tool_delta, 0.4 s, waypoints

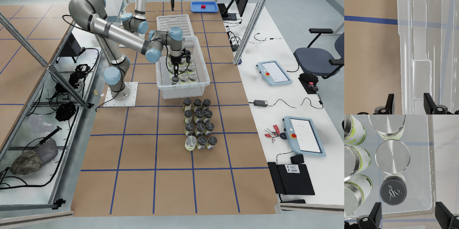R 16 806 813, 0 100 0, 0 0 -100, 74. L -10 900 1934, 0 100 -1, 10 -1 -99, 44. Camera 997, -1 87 50, 100 2 0

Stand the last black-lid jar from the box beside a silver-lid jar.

R495476601500500500501 L500500500500500500501
